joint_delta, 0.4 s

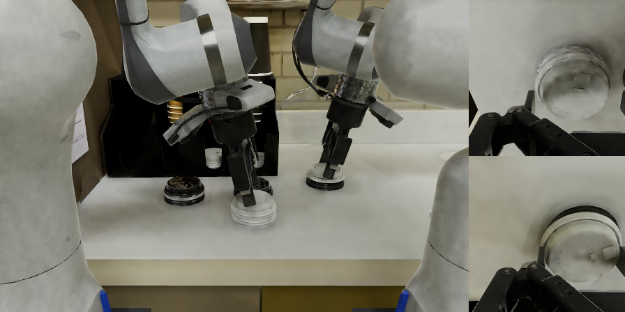R joints -9 16 12 -140 28 156 -110, 482 -181 31, 2 24 -97, -100 9 0, 74. L joints -40 2 2 -159 -46 163 100, 319 -9 47, -1 -24 -97, 100 -9 1, 87. Camera -322 14 352, 94 1 -34, 1 -100 -1

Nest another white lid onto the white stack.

R517369527426511453552461 L542424532479608448416501
